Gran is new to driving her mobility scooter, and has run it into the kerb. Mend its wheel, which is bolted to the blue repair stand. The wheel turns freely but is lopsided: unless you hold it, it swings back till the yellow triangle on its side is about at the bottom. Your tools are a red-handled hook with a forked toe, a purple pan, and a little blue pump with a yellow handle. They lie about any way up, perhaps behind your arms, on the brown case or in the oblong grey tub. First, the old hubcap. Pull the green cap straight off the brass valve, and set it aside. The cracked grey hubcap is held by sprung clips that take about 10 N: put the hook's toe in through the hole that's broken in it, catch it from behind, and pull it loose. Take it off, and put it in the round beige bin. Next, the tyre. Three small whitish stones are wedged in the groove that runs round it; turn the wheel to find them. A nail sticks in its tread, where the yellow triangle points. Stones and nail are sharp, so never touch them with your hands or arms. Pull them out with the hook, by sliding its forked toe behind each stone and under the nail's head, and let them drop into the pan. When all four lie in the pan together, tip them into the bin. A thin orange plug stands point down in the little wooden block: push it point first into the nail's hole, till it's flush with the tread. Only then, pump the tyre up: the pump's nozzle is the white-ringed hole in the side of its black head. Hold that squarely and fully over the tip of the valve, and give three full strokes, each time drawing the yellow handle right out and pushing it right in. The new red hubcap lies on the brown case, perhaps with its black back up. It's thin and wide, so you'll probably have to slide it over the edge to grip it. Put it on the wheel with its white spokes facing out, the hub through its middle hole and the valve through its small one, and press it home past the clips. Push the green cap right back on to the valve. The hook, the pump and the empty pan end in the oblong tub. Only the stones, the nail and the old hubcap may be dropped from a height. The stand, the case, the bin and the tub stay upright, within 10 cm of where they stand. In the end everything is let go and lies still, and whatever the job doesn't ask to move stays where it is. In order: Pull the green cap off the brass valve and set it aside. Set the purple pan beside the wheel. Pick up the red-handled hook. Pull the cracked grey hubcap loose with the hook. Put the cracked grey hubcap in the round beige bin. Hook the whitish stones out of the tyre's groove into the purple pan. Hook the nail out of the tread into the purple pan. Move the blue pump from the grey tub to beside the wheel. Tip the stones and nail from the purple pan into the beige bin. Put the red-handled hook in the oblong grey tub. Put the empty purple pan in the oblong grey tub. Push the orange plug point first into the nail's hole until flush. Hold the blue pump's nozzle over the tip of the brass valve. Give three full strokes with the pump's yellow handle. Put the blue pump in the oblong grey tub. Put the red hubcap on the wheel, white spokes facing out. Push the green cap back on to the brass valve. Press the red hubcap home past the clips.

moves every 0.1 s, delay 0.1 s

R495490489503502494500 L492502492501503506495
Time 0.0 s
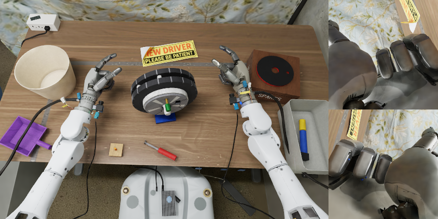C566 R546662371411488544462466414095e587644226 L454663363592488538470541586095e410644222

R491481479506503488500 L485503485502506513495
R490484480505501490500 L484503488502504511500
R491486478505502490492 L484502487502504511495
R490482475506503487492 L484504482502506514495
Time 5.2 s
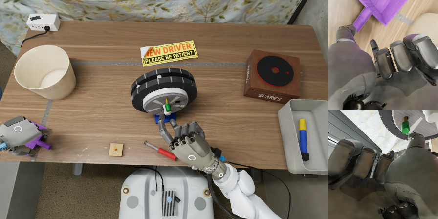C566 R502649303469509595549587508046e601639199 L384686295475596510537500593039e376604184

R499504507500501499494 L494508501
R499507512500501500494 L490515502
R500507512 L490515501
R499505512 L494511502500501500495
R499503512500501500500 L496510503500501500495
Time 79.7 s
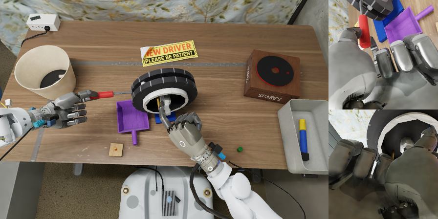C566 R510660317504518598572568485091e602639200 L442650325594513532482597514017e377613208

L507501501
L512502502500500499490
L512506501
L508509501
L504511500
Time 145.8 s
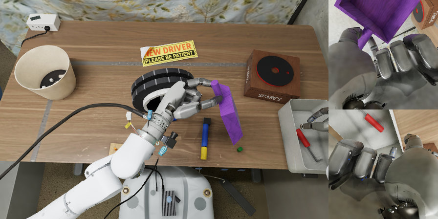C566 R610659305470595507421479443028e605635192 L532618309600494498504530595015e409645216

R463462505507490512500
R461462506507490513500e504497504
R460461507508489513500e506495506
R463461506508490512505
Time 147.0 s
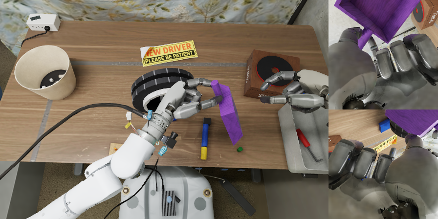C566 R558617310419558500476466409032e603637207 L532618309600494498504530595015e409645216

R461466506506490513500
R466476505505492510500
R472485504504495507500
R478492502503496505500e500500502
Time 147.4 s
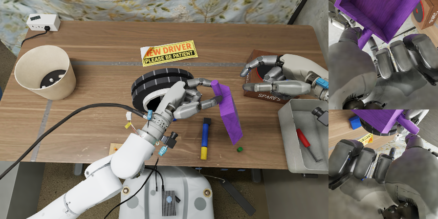C566 R545607312412546494491470405032e602638213 L532618309600494498504530595015e409645216

R481494500502497504500e504497499
R488502500
R489504498
R490504498
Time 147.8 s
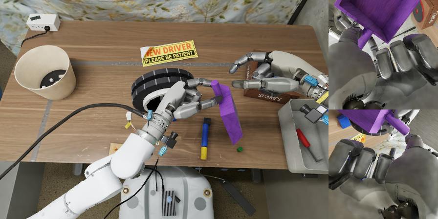C566 R539606312410543493494471404032e601639214 L532618309600494498504530595015e409645216

R492504499
R492504499
R492504498
R492503498
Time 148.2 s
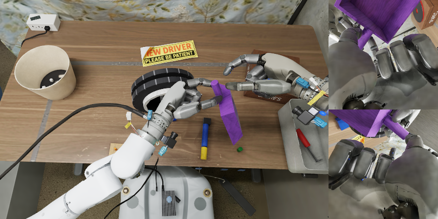C566 R536608312410544493494471404032e600639213 L532618309600494498504530595015e409645216

R495502499
R497501500
hold
hold
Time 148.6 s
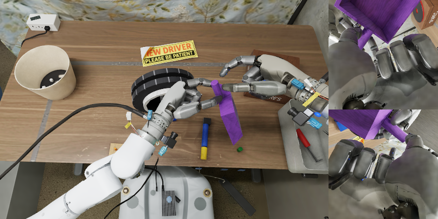C566 R534608312410544492494471404032e600640213 L532618309600494498504530595015e409645216

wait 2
R496502498499499500500
R493505497
R492505497498498500500
R493505497
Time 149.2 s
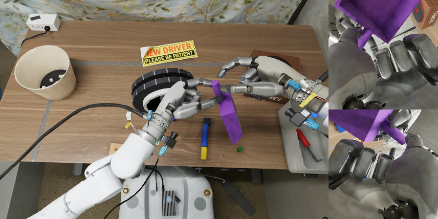C566 R533609311410543491495470405032e599640213 L532618309600494498504530595015e409645216

R493504498
R493504498
R493504498
R494503499
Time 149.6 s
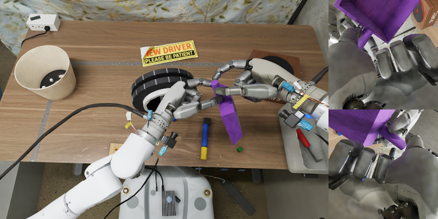C566 R530611311410543490496469405032e599640213 L532618309600494498504530595015e409645216

R497502499
hold
R500500500499500501466
R500500500499500501466
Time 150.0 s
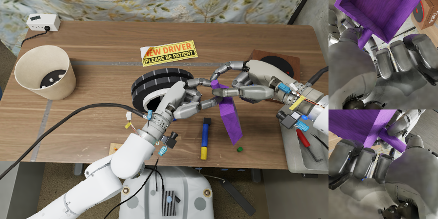C566 R529612310410543490496469405015e599641213 L532618309600494498504530595015e409645216

R500499500500500500488
R500500500500500500487
R500500500500500500487
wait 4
L500500500500500500519
L500500500500500500519
L500500500500500500512
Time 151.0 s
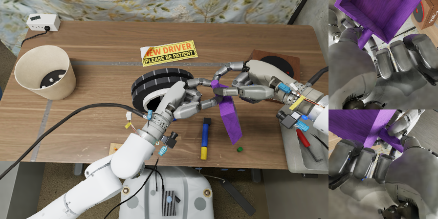C566 R529612310410543490496469405015e599641213 L532618309600494498504530595027e409645216

hold
hold
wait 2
L492500500
L485501501
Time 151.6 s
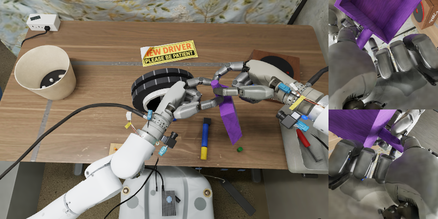C566 R529612310410543490496469405015e599641213 L531617309600494497504530595028e408644216

L483502501
L490502501
L492501500500500501506
L492501500500500500506
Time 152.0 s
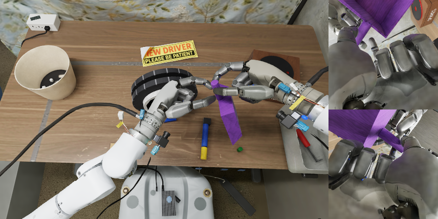C566 R529612310410543490496469405015e599641213 L527617309600494497504530595031e405643214

L491501500
L491503500
L491503500
L492502500
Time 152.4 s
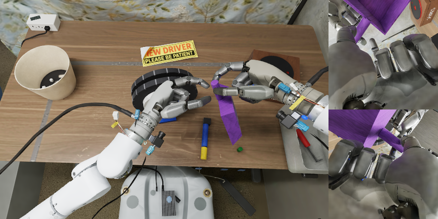C566 R529612310410543490496469405015e599641213 L523618309600494498504530595033e403642213

L494501500
L497501500
hold
hold
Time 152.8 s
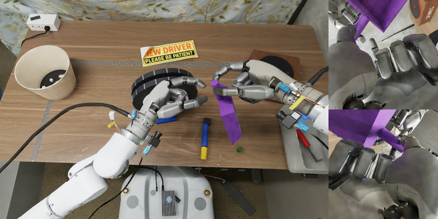C566 R529612310410543490496469405015e599641212 L522618309600494498504530595033e399639211

hold
R507505503501504498490 L488510497500500505500
R515510507501509495490 L477519494501500510500
R519513507501511494490 L471525494502499513500
R511508503501507496490 L481517496501499508500
R511508503501507496490 L481516496501499508500
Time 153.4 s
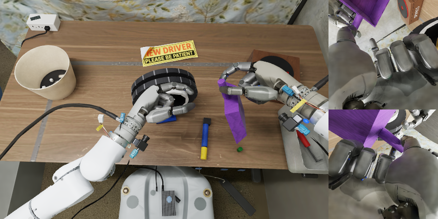C566 R535615313412548501483471406015e599640209 L514624307600506498500529596033e393634209

R516510506502510494490 L476519494501499510500
R518513506502511494490 L471524493501499512500
R509510502500506497490 L482516495501500508500
R510510502500506496490 L482517495501499508500
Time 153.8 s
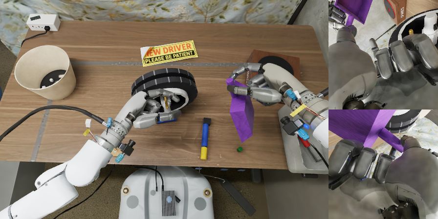C566 R541618316417554513469475408015e600640205 L505631305598519499495527596033e385625205

R517511506502509494490 L476520494501499510500
R519513506502510493490 L471525493501499512500
R510510502501505496490 L482517496501499508500
R511509501501505496490 L482517495501499508500
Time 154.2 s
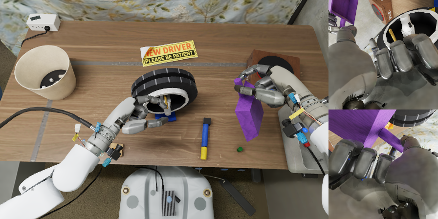C566 R548622318424560525456481412015e601640200 L496639303595532501491524597033e378615202

R518511504502509494490 L476521494501499510500
R521514505502510493490 L471525493501499512500e491478486
R510510502501505496490 L481518495500500508500e498494484
R512510502501506495490 L480519495499499507500
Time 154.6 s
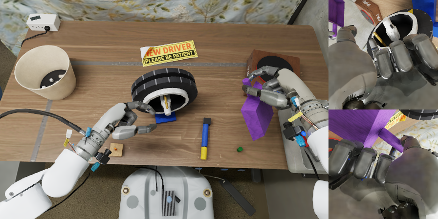C566 R555626320432565535445487417015e601639197 L487646301590544502487521597033e375607199

R520511504502509493490 L475522495501498510500
R522514503501510493490 L471526494501498512500e498491480
R511511501500505496490 L481518494500499507500e503504479
R513510501501505496490 L479517496499498507500
